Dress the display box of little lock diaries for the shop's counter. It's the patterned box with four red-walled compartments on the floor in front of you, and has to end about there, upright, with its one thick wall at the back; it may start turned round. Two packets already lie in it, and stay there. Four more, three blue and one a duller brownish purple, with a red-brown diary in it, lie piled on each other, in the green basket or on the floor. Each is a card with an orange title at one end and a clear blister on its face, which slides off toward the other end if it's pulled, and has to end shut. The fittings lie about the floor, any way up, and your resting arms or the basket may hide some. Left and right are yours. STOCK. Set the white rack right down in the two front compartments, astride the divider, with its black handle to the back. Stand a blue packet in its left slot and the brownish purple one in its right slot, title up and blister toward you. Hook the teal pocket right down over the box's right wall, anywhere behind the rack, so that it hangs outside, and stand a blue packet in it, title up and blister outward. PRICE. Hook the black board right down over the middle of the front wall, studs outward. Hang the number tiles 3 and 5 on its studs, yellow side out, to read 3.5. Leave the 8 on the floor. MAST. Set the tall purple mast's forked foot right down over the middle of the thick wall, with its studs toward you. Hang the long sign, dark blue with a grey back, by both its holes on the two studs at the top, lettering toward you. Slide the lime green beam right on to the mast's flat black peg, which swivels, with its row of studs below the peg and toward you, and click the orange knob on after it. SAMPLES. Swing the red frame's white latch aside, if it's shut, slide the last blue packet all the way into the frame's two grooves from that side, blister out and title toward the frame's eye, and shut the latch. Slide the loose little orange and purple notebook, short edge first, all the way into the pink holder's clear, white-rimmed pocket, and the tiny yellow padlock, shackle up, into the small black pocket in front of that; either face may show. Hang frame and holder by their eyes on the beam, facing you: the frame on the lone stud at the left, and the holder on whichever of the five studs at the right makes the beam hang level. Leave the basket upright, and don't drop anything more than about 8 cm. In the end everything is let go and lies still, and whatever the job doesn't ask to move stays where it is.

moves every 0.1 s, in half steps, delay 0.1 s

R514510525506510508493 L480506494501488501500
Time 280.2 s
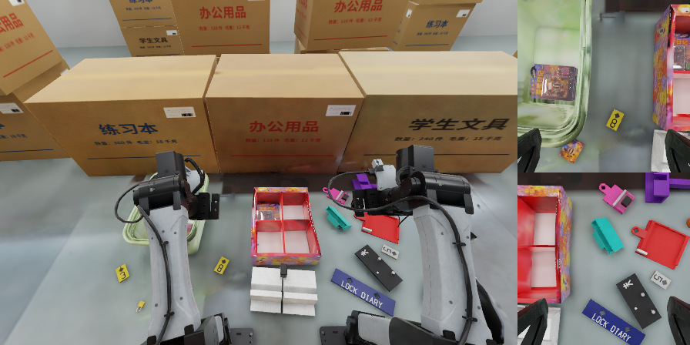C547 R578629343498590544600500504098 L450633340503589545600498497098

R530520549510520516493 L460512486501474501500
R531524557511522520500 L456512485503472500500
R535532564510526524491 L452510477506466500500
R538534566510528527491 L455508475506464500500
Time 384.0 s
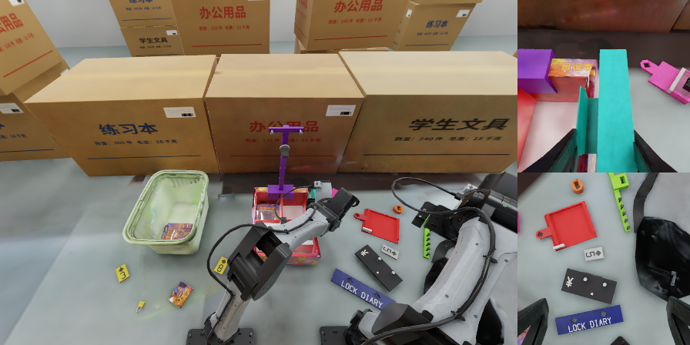C547 R618632322527591531575501434097 L546673375505563578600499494040

L482504504
L483504506
L484504507
L489506506
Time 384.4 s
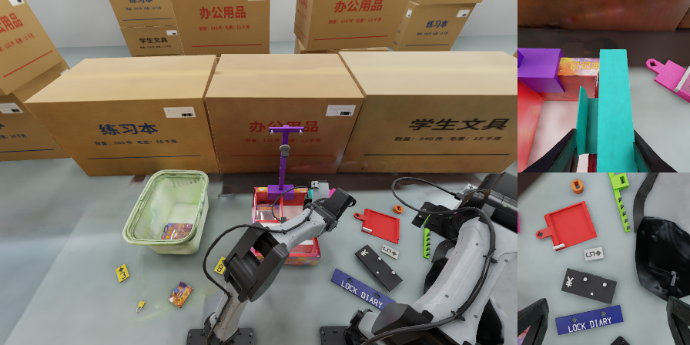C547 R618632322527591531575501434097 L543673375505563577600500494040

L492508506
L496512507
L499514507
L499520507
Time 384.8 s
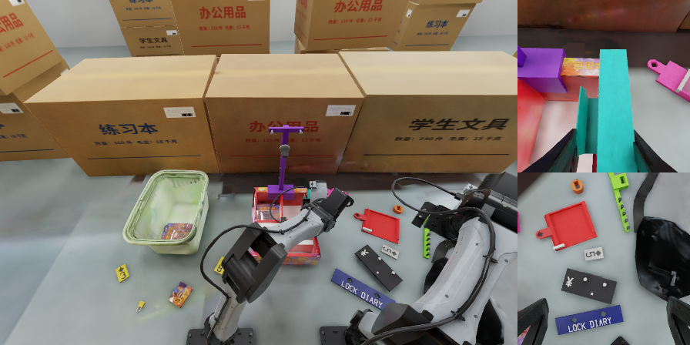C547 R618632322527591531575501434097 L543673375506563578600499494040

L500526506
L500530506
L501536507
L500500500500500500490
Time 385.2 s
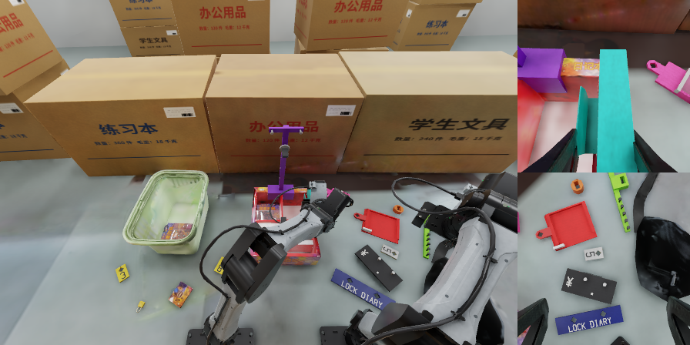C547 R618632322527591531575501434097 L543673375506562578600498494040

hold
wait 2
L507502501499500501490
L510504501496500504490
L514494503497500503490
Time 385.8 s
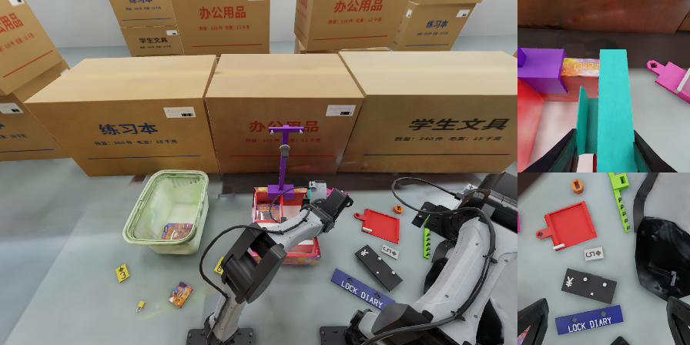C547 R618632322527591531575501434097 L542673374505563577600499494040

L521486507
L528486511504502496490
L531484514507502493490
L530492516508500492490
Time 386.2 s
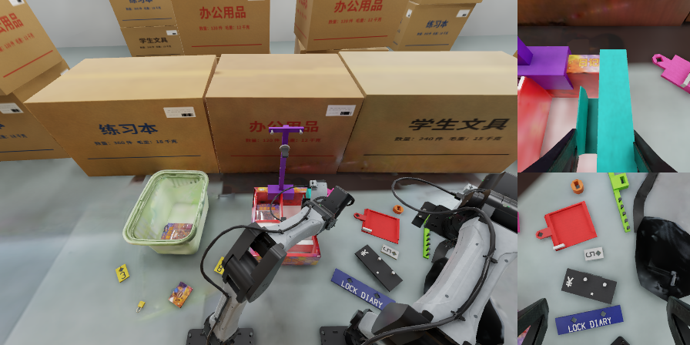C547 R618632322527591531575501434097 L542673374503566575600503494040

L528498514508500492490
L527504516508500492490
L527504516508500492490
L527504516508500492490
L525502514508500492490
L525502514508500492490
L523502511507500493490
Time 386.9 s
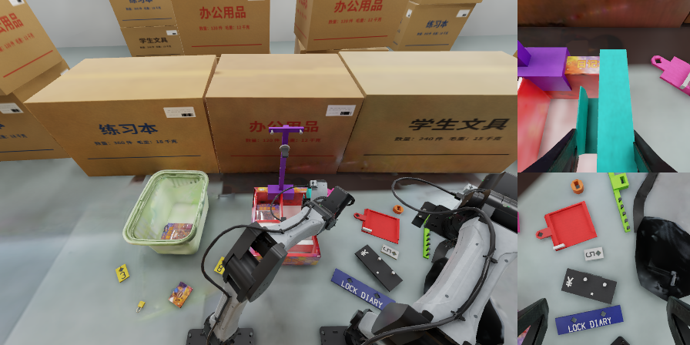C547 R618632322527591531575501434097 L543673375503564576600501494040

L520500506503502494490
L514498503
L511498500
L511498500
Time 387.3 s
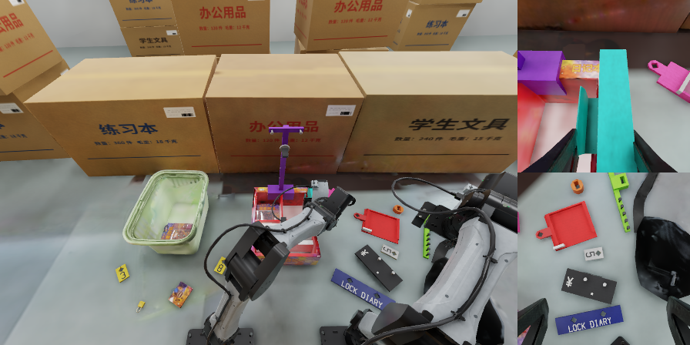C547 R618632322527591531575501434097 L544673376504563578600501495040

L510498499
L507498499
L506498497
L504498499
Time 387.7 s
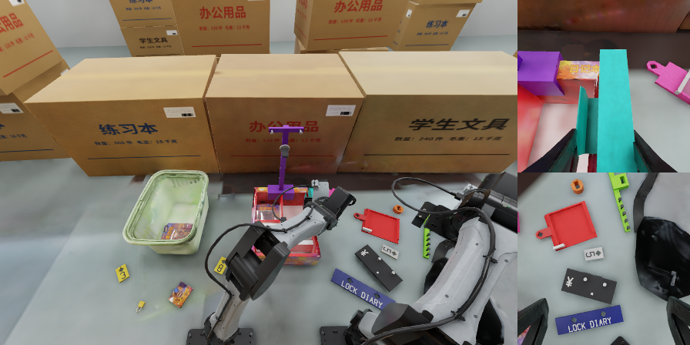C547 R618632322527591531575501434097 L544673376504563577600500494040

L504498499
hold
hold
hold
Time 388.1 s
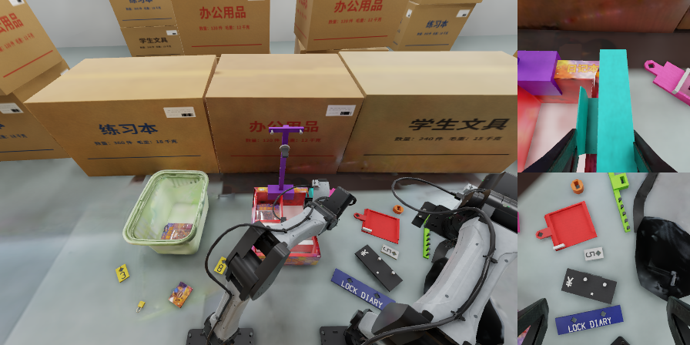C547 R618632322527591531575501434097 L545673376505563577600499494040

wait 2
L494500500503498500490
L490500501
L486504500
L479506499
L477508497
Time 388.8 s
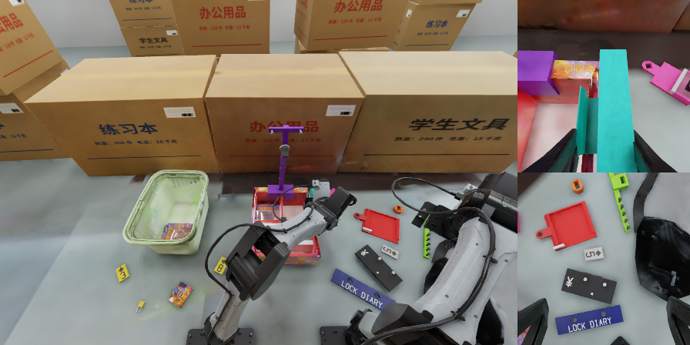C547 R618632322527591531575501434097 L546673376507562578600498493040

L477512497
L479516496
L480520497500498503490
L480526497
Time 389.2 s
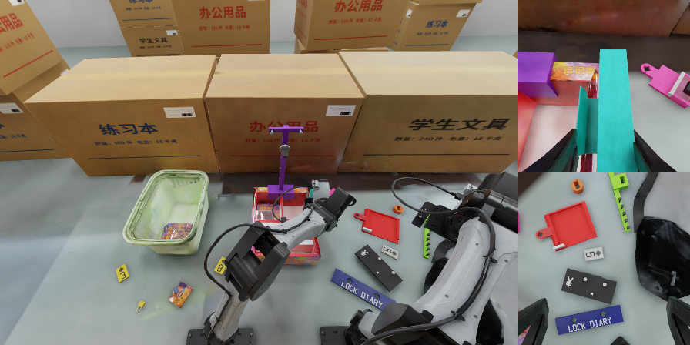C547 R618632322527591531575501434097 L546673376507561579600496494040

L500500500500500500490
L500500500500500500490
hold
hold
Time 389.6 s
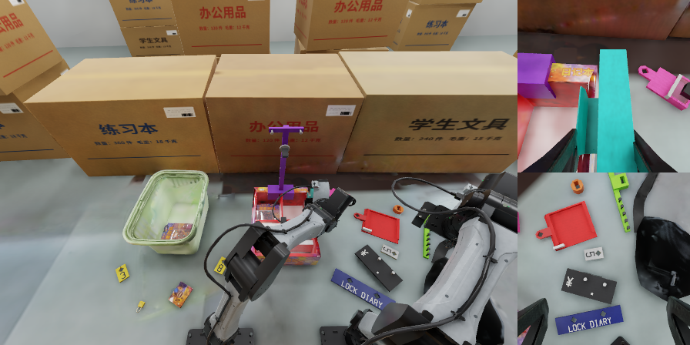C547 R618632322527591531575501434097 L546673377508560579600495493040

hold
L487508493496498507490
L476514487492498514490
L480506489492498514490
L486496489493498513490
L493490493496498507490
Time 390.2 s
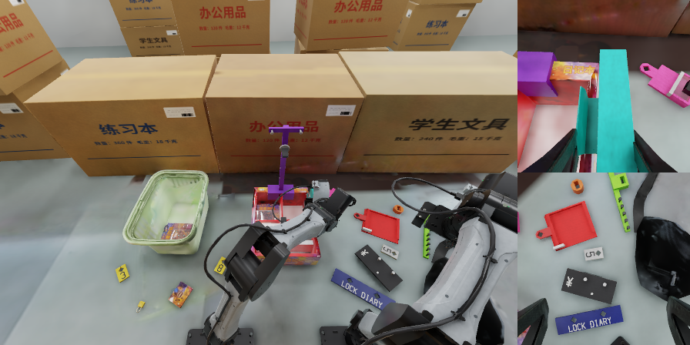C547 R618632322527591531575501434097 L546673376507563578600498493040

L499484499
L497490503
L493498504
L490504504503496503490
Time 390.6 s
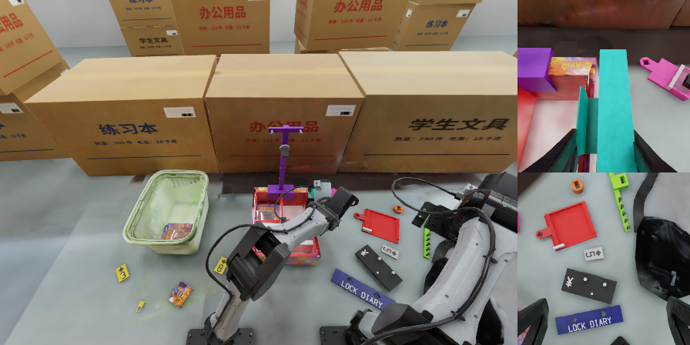C547 R618632322527591531575501434097 L547673375507564576600499492040

L490506504503496503490
L489504506503496503490
L489504506503496503490
L489504503503496503490
L487504504503496503490
L487504504503496503490
L489504503
L489504503
L489504503
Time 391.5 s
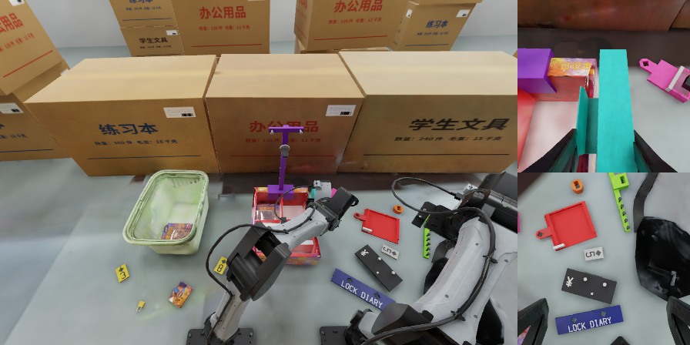C547 R618632322527591531575501434097 L547673375507563577600498493040

L490504501
L492504500
L492504500
L493502499
